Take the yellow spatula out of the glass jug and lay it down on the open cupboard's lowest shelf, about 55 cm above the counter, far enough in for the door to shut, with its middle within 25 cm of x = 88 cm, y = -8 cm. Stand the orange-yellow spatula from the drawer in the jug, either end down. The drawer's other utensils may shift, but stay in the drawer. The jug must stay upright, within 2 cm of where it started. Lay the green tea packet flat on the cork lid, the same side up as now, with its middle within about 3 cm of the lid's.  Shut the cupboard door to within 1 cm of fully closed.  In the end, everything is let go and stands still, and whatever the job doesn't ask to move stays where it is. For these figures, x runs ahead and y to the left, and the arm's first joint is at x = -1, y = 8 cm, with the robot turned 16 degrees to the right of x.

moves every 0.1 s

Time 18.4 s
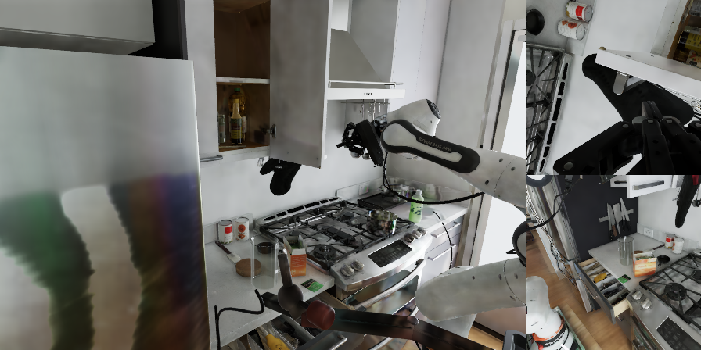C514 R572548542439542567454412513001e659574404

R496497537500496500500
R479492541501496500500
R466487540502496500500
R459485538502497501500
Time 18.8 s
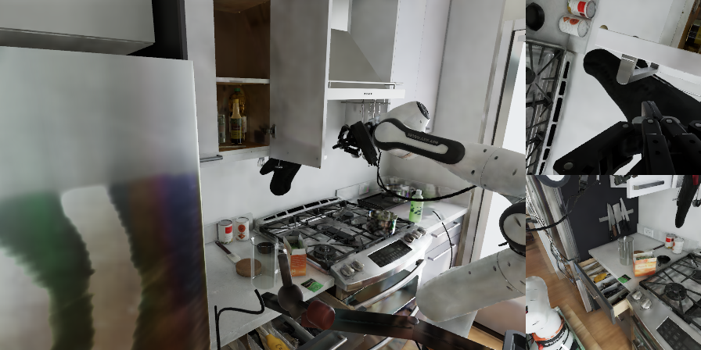C514 R569551553439544566453413514001e656569412

R458484523503497501500
R459483508503497501500
R461483490502497502500
R463482478502497503500
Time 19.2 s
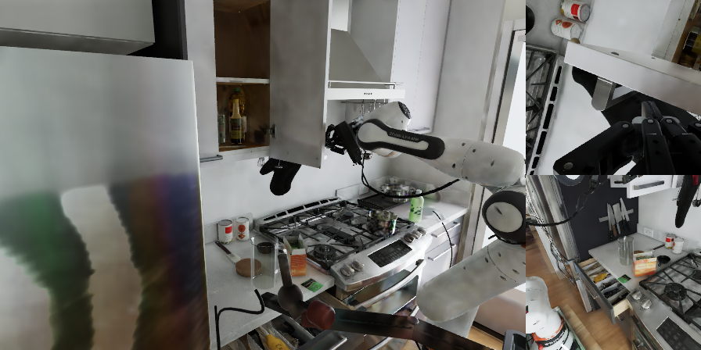C514 R557551557438544565451413512001e651565419

R457483467502496504500
R448484460503494504500
R440486459503493504500
R435487460503492504500
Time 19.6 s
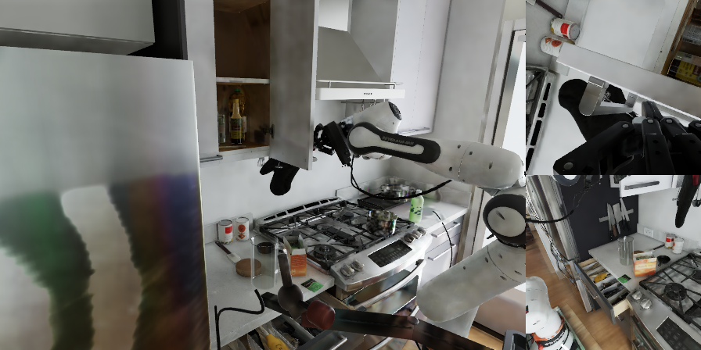C514 R542550547434542562452412507001e649565419

R431489468502493504500
R428489474502493505500
R425488484501493505500
R423487492501493505500
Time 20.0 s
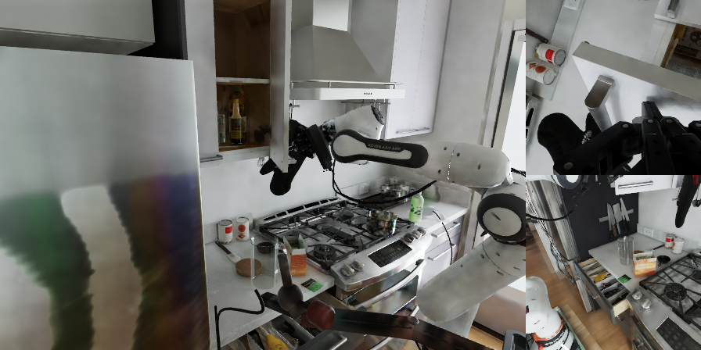C514 R521550538428539558454411503000e644563423

R423486501501493504500
R422485508502493504500
R423485517502494504500
R424484524502494504500
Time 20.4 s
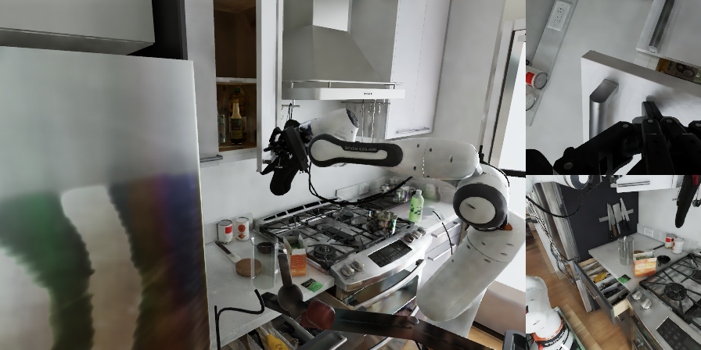C514 R499551538424537553456410499000e634560435

R426483532502494504500
R427482538502494505500
R435481541502494505500
R442480542502494505500
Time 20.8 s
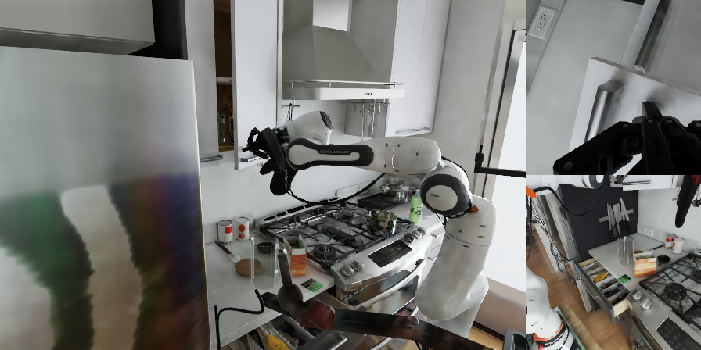C514 R478552546420535549457410494001e622561452

R454479538501495505500
R464478533501496505500
R471478527500496505500
R475479523500496504500
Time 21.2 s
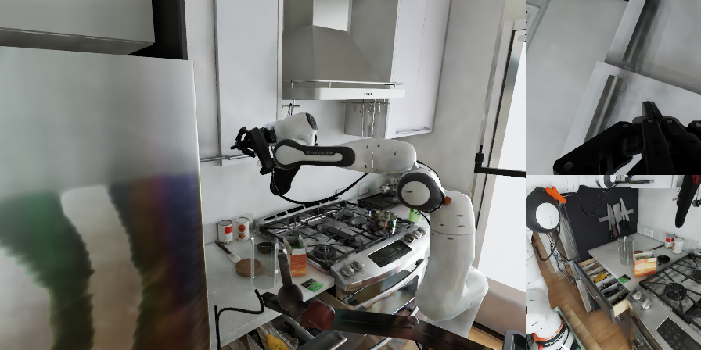C514 R468552556418532546460409492001e613566466

R479480519500497503500
R482482516501497502500
R489484511
R495485507
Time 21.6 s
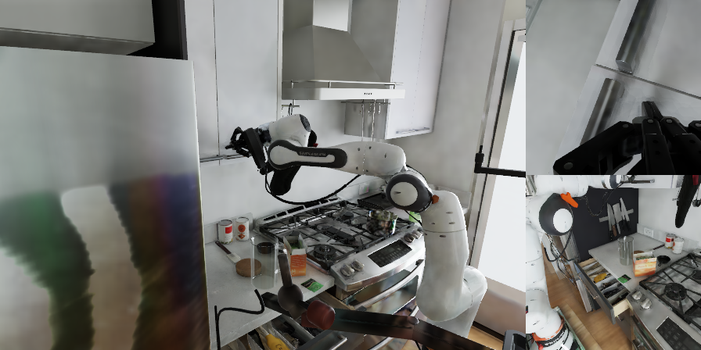C514 R462553560416531545461408492000e608570472

R500500500500500500500
R500500500
R502502500
R504497500
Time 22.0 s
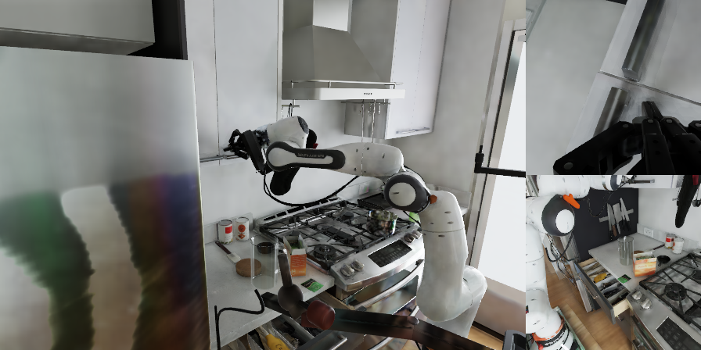C514 R461555560416532544461408492000e607570473

R506494501
R506492502
R506492502
R515489492
R524486482
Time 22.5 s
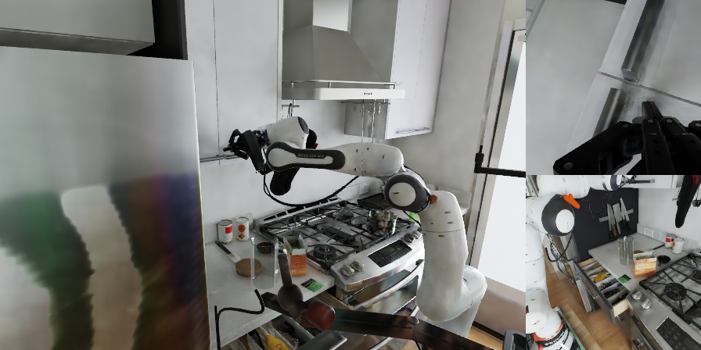C514 R461554559416531544462408491001e608570472

R539489465500500499500
R551493450500499496500
R559509441500496491540
R564525437501495487540
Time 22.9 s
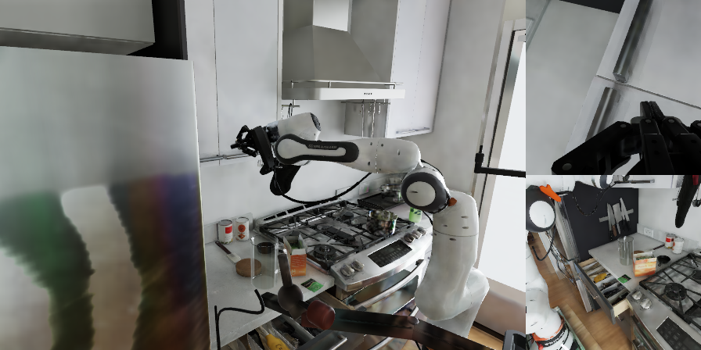C514 R471551549415531542462408491008e616564460

R567548440501492481540
R570562446501490477540
R572571455500488475540
R571573460500486475540
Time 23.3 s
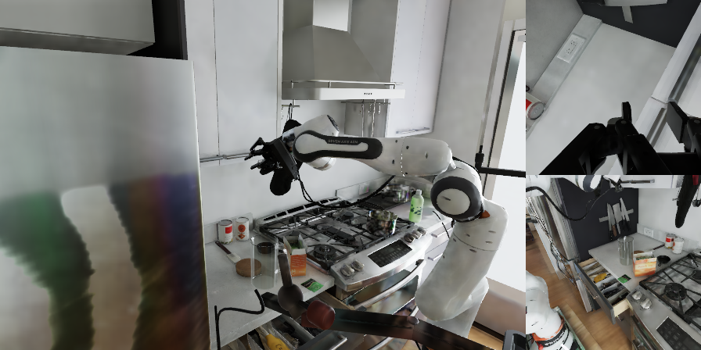C514 R488567536420549534444418487044e628560443

R568574465500484475540
R565574468500483475540
R562573472499482474531
R560572475499481474523
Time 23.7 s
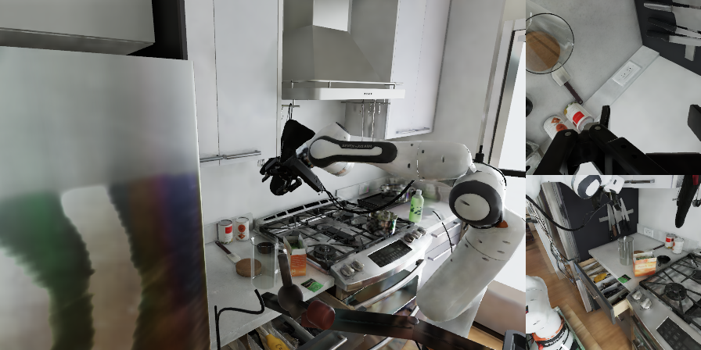C514 R507590532432569523427435479080e635560435

R558572480499480474514
R557571484500479474505
R556571488500479474500
R555570490500479474500
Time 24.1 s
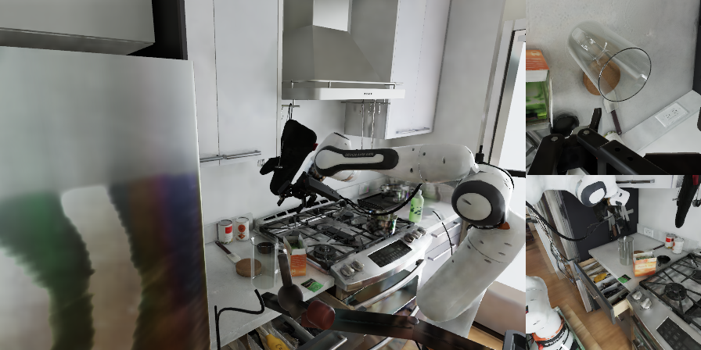C514 R524613530450586512417456466089e637560434

R553570492499480474500
R550571494499480475500
R547573497499480476500
R545574499498481476500
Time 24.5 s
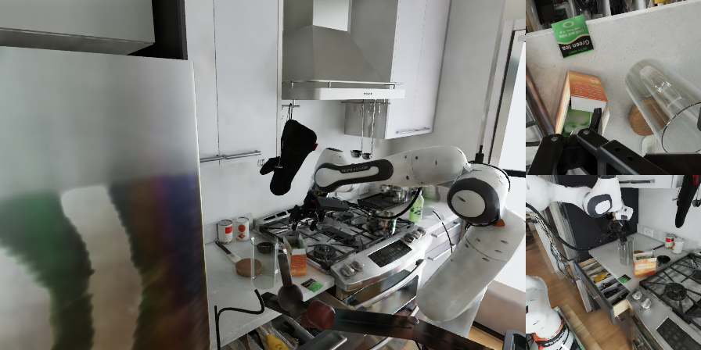C514 R539636531472596506415478452089e636560437

R542576500498482478500
R538576501498483479500
R530578503498485483500
R522580506499487486500
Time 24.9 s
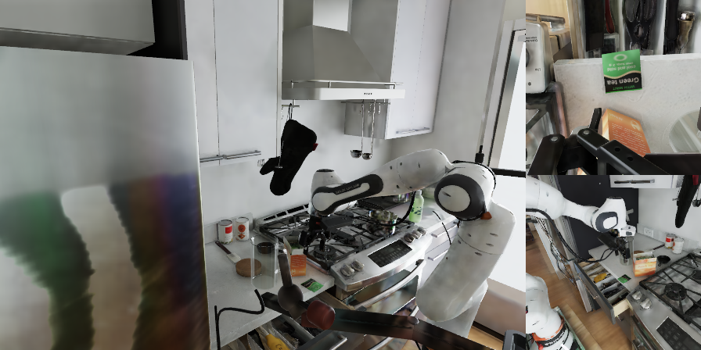C514 R552661531493600501419495442089e631560444

R509579508500490492500
R501576509500493496500
R496564508500495498500
R494554506500496500500
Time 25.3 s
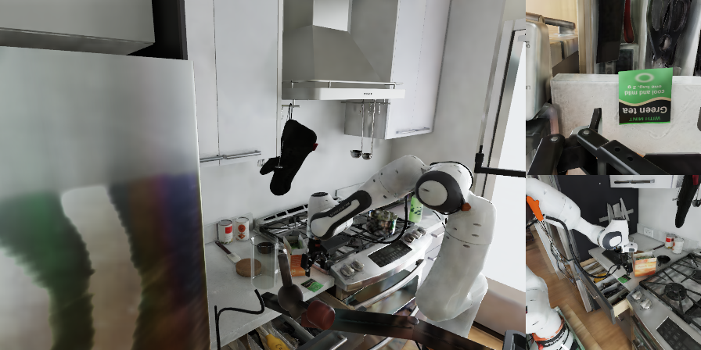C514 R554685533499600500422500438089e625561455

R494537505500497500500
R494525504
R495511503
R495502502
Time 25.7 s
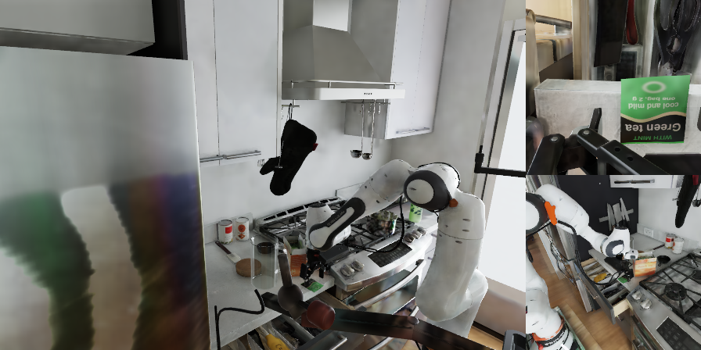C514 R554694534500600499423499436089e621563462

R496496502
R496494502
R496494502
R497494502
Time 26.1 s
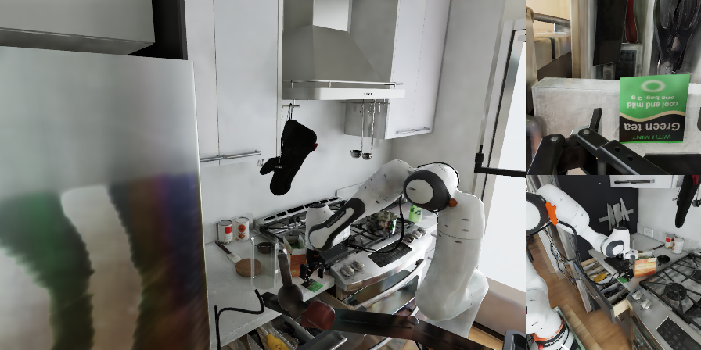C514 R553694534499600500423499436089e621563462

R498495501
R499496501
R500497500
hold
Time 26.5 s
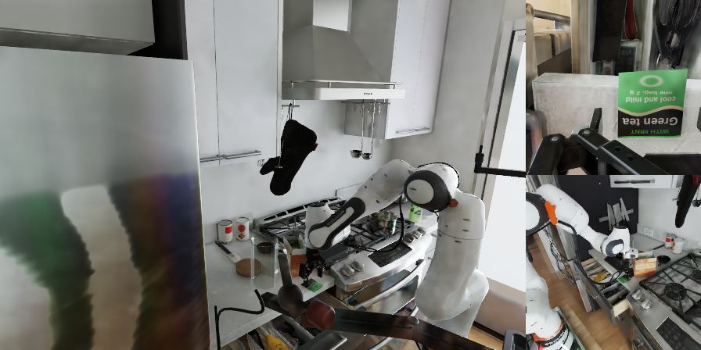C514 R552693535499600501423500436089e621563462

hold
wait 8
R500507497
R499514495499498499500
R499518495
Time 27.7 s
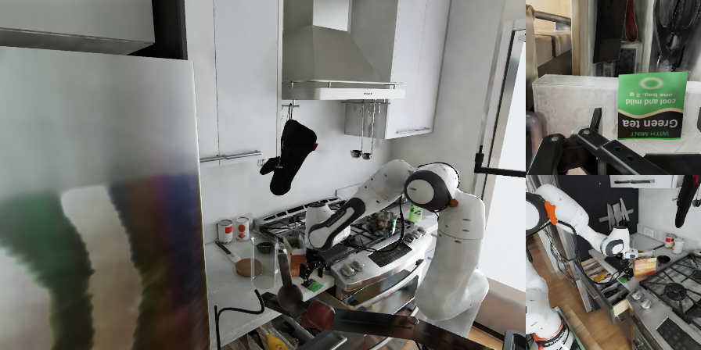C514 R553694534500600500424500435089e621563462

R498520496
R497516498
R495511501
R494508502501500502460
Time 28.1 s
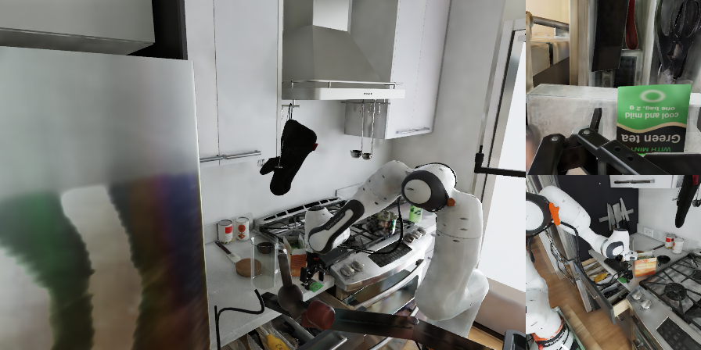C514 R554697532502600498424500435088e620563463

R494506503502500502460
R494505503502500502460
R494505503502500502460
R496504501501500502460
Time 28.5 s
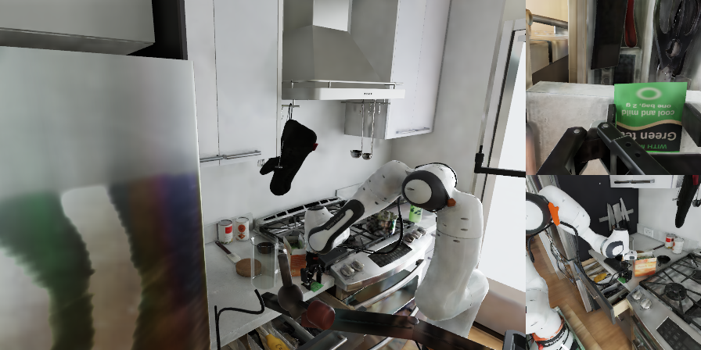C514 R553696533501600499424500435065e620563463

R497505501501500502460
R497505501501500502460
R497505501501500502460
R497505500
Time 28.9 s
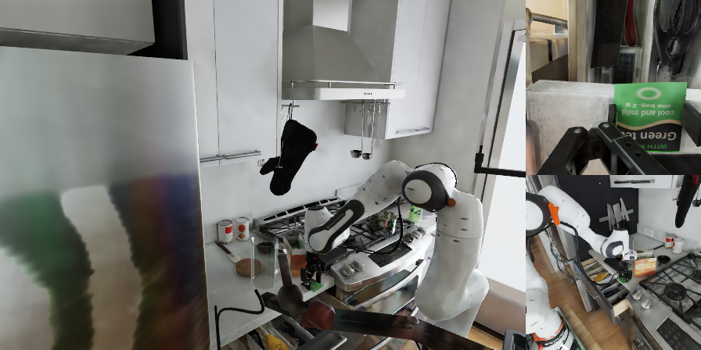C514 R553696533501600500424500435064e620563463

R498505500
R498505500
R498505500
R499505499
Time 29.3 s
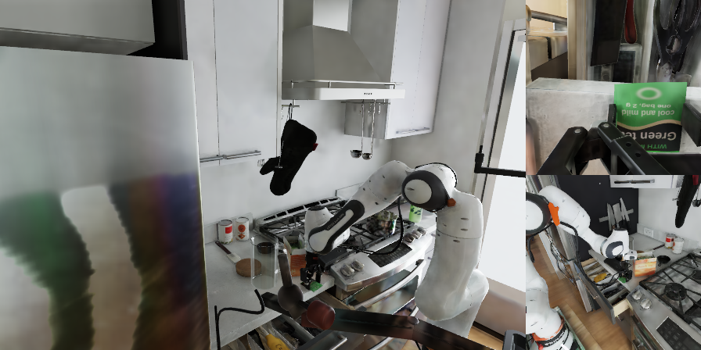C514 R552696533500600500424500435064e620563463

R499505499
R499505499
R499505499
R499505499
R499505499
R499505499
R499505499
R499492498
R498480497500499500490
R492461491500493499490
R487443484500486498490
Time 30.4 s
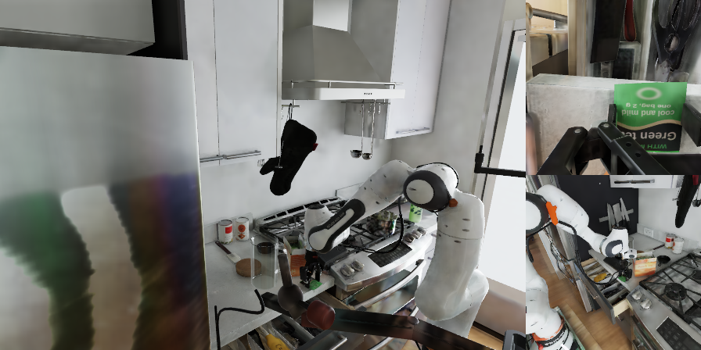C514 R551693533500600501426501433064e621563461

R482430480500477496490
R480424478500471495490
R483427486500467494490
R488432495501465494490
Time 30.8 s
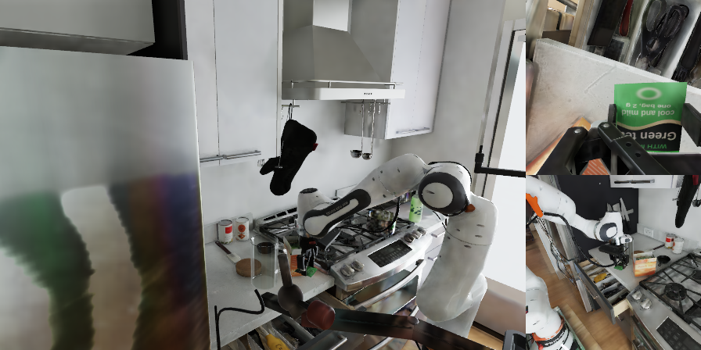C514 R545673528504600504447505416064e625561452

R495440509502464493490
R499446519502464492490
R502452529503464492490
R504455536503465492490
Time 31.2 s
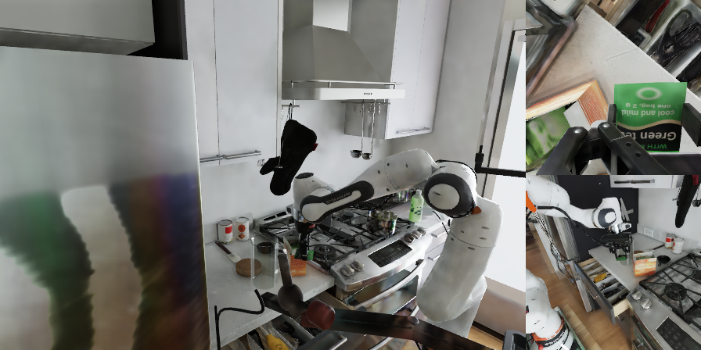C514 R543658533507599512479513403064e626560449

R499461542503465492490
R494467546503464492490
R481477551503464492490
R470485554504464493490
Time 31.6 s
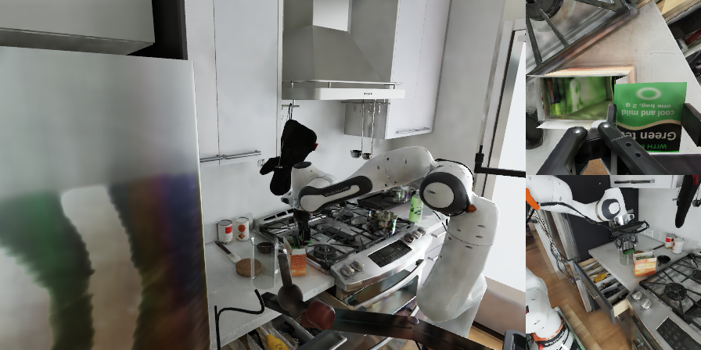C514 R541648546508597521515520403064e624561453

R456495559504465494490
R444503563504465496490
R433511564504466498490
R426517563504468499490
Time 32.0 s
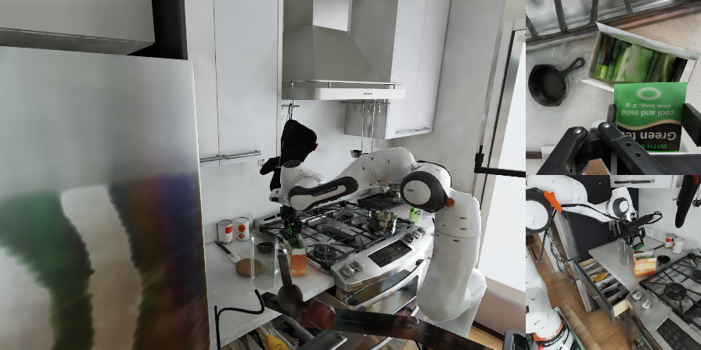C514 R527649562503596529546525415064e617565466

R423523558503468499490
R421526554502467499490
R425529544498466499490
R429531536496466499490
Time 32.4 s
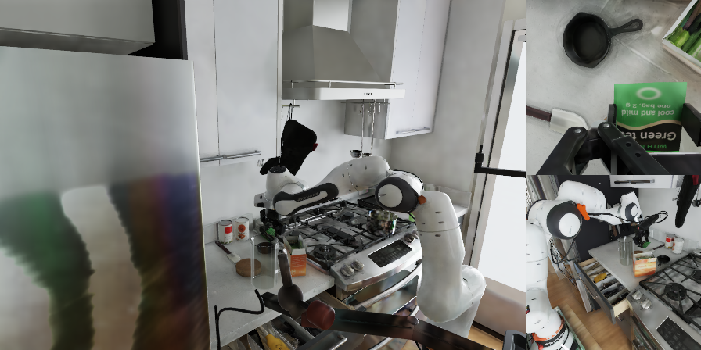C514 R507657574494595530571525435064e606575481

R438532524492466499490
R445534514490466499490
R455534501486467498490
R463534491483468497490
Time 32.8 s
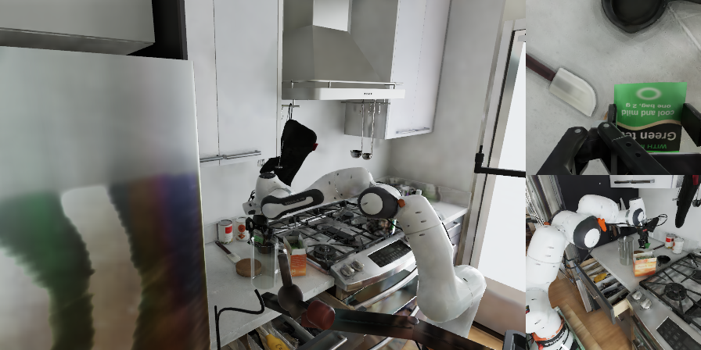C514 R492668576489597520590519460064e597588492

R470531484481469497490
R475530479480470497490
R480527478482474497490
R484525478483477498490
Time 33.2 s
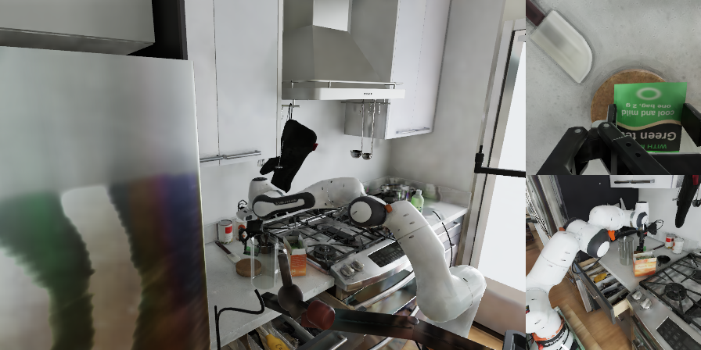C514 R487677570491600502598509483064e591600499

R486525481486482499490
R488525482489486500490
R490523486492491500490
R493520489494494500490
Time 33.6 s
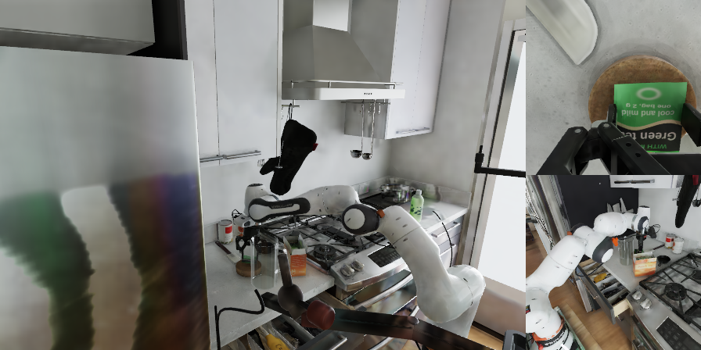C514 R484685566493600494600507494064e588608501

R495512491495496500490
R497505494496496501490
R498500495496497501490
R499499496496497501490
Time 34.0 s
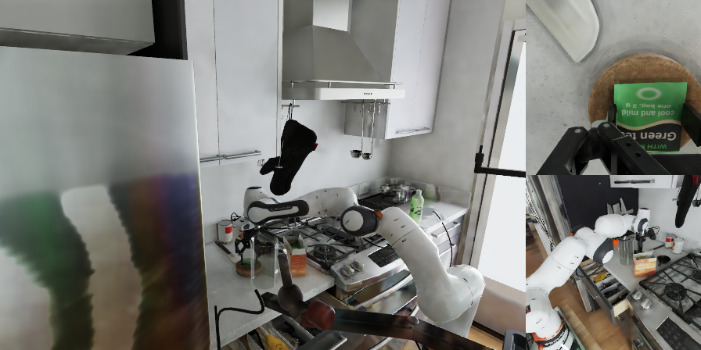C514 R484687565493600493600506495064e587609501

R499499495496497501490
R499500495496497500490
R500500496497498500490
R499501497
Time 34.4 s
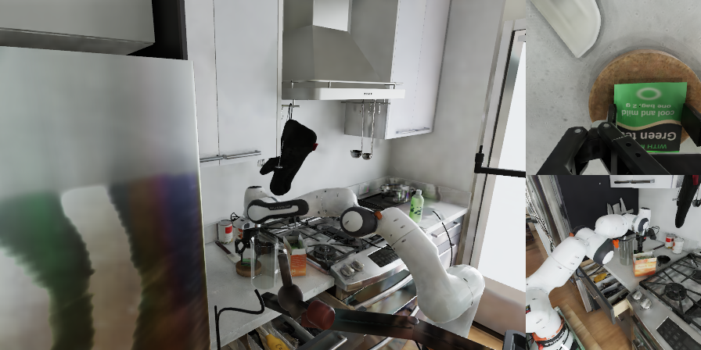C514 R483687564493599490600507496064e586610501

hold
hold
hold
hold
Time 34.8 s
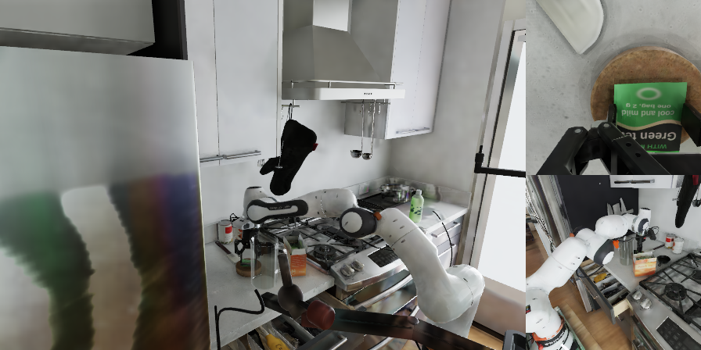C514 R483687564493599489600507497064e586611501

R502499501
R502499502
R502500501
hold
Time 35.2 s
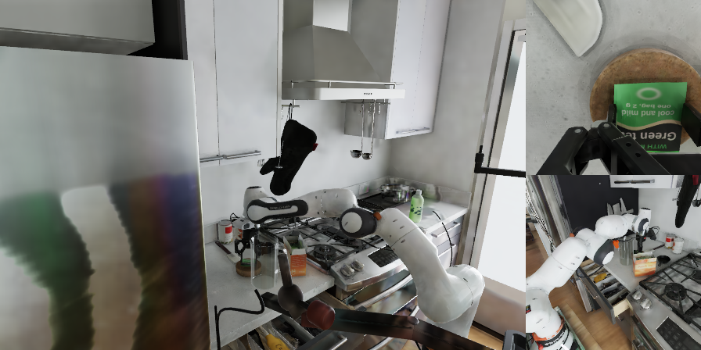C514 R483687564493599490600507497064e586611501

hold
hold
hold
R500499500500500500519
R501499500500500500519
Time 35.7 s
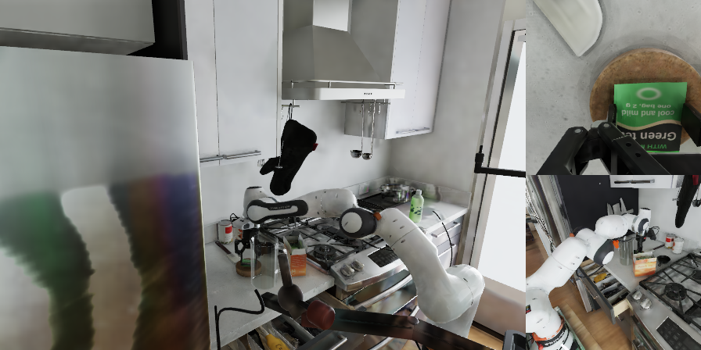C514 R483687564493599490600507497067e586611501

R501499500500500500519
R501499500500500500512
hold
hold
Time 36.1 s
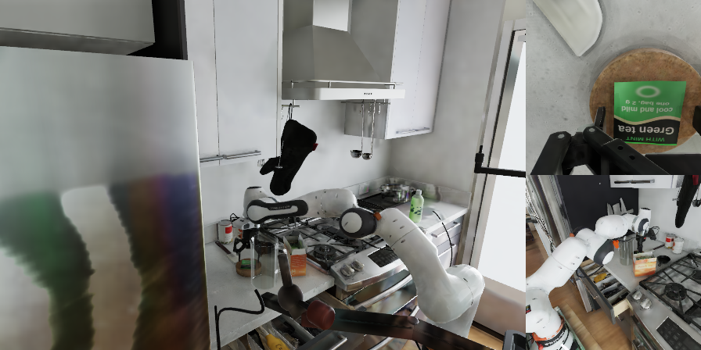C514 R483687564493599490600507497083e586611501

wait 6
R498489500
R495478500501501501500
R484473502504504505500
R473472502507507508500
R458475502512513513500
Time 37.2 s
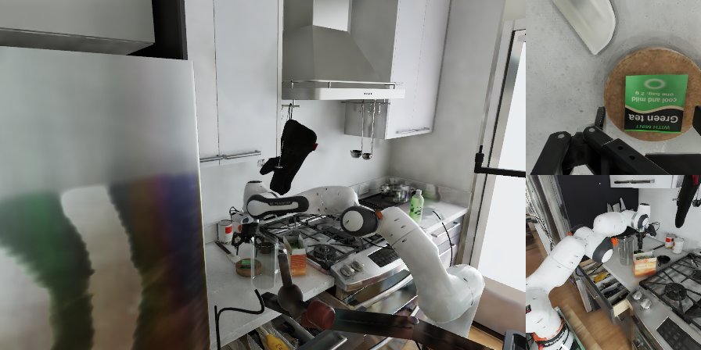C514 R479679565487599494599512494083e586608500

R447479501515518517500
R445481496517522518500
R448481492517524518500
R458479484515527516500
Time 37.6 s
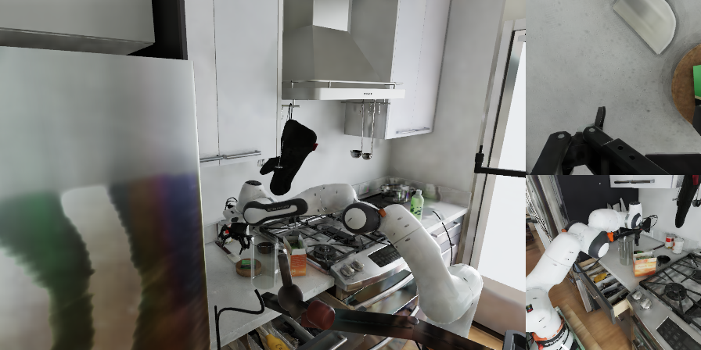C514 R461672565469594512591533477083e585603495

R465477477512529515500
R480476466506531512500
R491476457501532510500
R507477447495533507500
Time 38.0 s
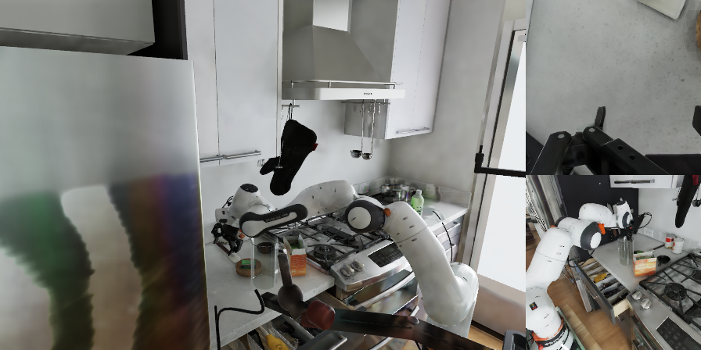C514 R454666555464590526576544452083e585595486

R519479440490533506500
R531484434487533506500
R540489428485533505500
R549496422485532506500
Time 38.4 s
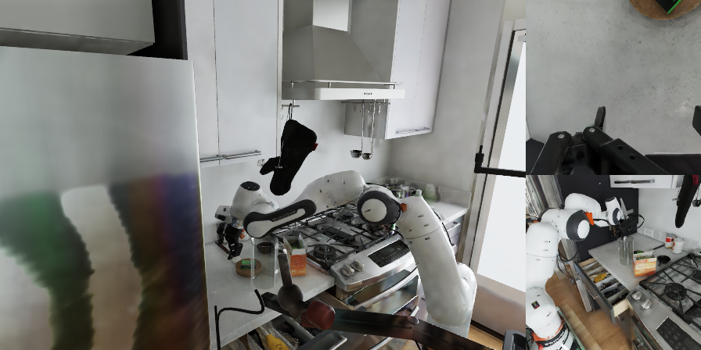C514 R460660538468591525553539424083e591582477

R554500418485532506500
R559505416486531508500
R561507416487530509500
R564510417488528509500
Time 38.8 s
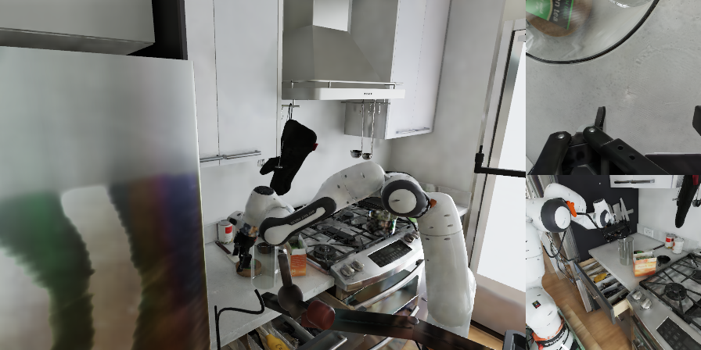C514 R475662516470593519523527407083e603570465

R565512418489527509500
R565515420490527510500
R564518422490528511500
R559523429489529512500
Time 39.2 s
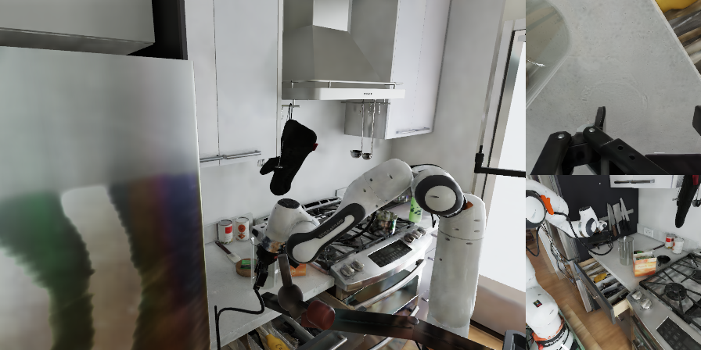C514 R494668495468593516493515401083e617562452

R555527436488529512500
R545531452488528513460
R535534465489527512460
R522540483489526512460
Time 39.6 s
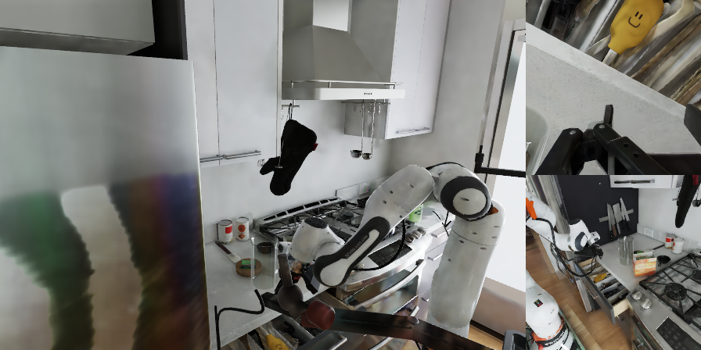C514 R510679483464592514462499408065e626560445

R510545495489525512462
R500554505490521513471
R491565509490519513481
R484565505492512512491
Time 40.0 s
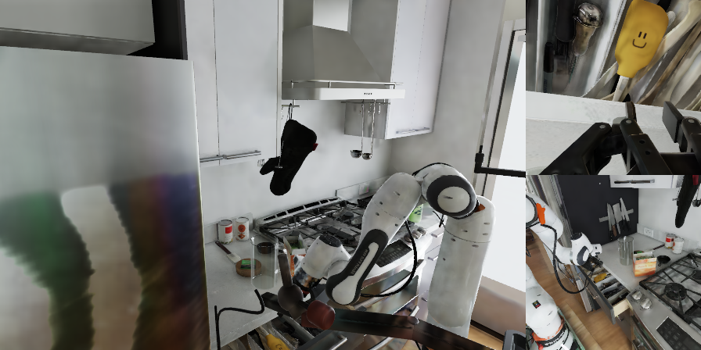C514 R516693487457589515441485420032e619562450

R479564501495508511500e424531542
R478554497499503509500
R478542494501499506500
R478524493501497505500
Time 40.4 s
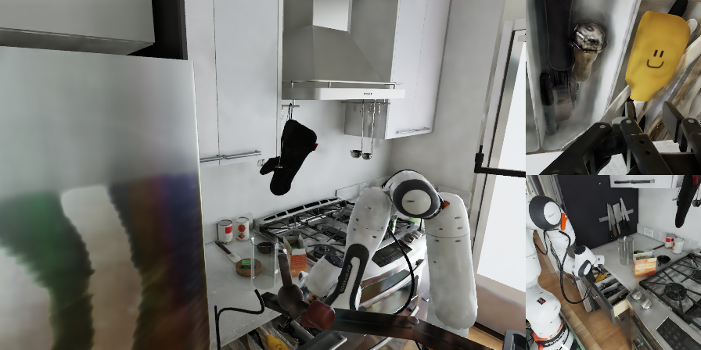C514 R516709489453587516436479426032e604568459

R477510493501496504500
R477501492501496503500
R478498491501495503500
R479498491501495503500
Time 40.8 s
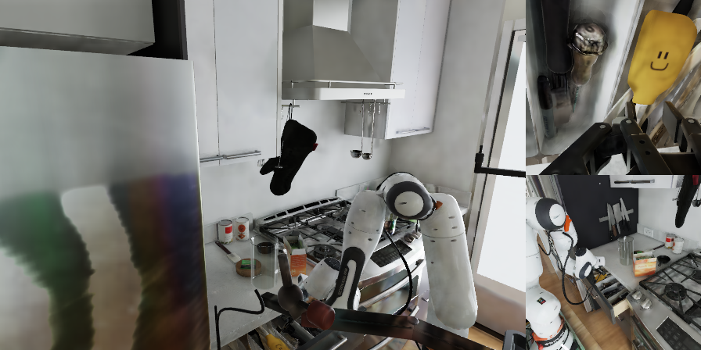C514 R515711490452586517436478426032e601570461

R480499490500495502500
R483500490500496502500
R488502491500497501500
R493502494
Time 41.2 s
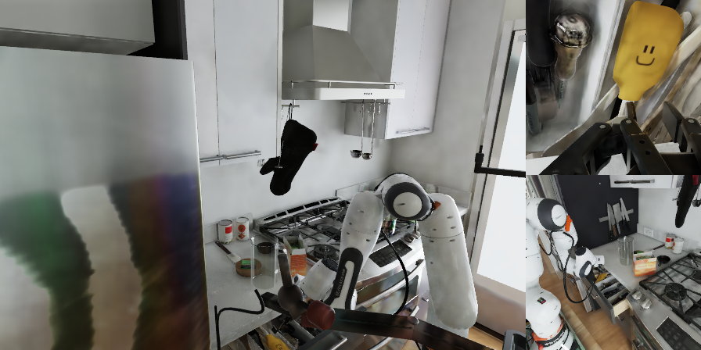C514 R511710487450585515439478424032e599571461

R497502497
hold
R501499501
R502499501
